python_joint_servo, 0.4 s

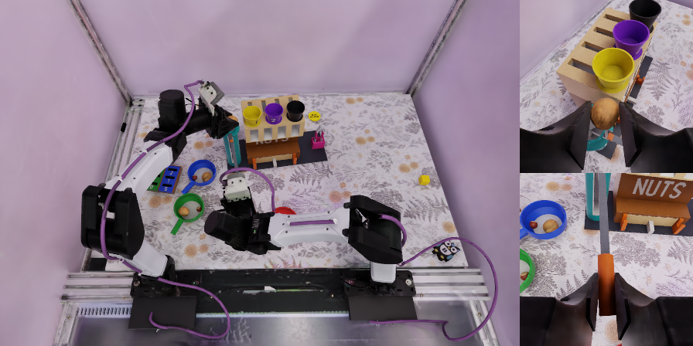R joints 80 107 72 -12 66 38, 221 84 156, 95 10 -29, 14 -98 11, 18. L joints -11 90 66 4 43 14, 421 112 258, 54 -81 -23, -83 -56 -1, 31. Camera -180 15 967, 50 2 -86, 0 -100 -2
right.servo_j([1.392, 1.870, 1.250, -0.205, 1.157, 0.659])
right.gripper.move(0.018)
left.servo_j([-0.200, 1.566, 1.152, 0.077, 0.754, 0.242])
left.gripper.move(0.031)

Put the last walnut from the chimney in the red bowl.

right.servo_j([1.448, 1.790, 1.162, -0.288, 1.185, 0.787])
right.gripper.move(0.000)
left.servo_j([-0.350, 1.467, 1.074, -0.103, 0.587, 0.323])
left.gripper.move(0.000)
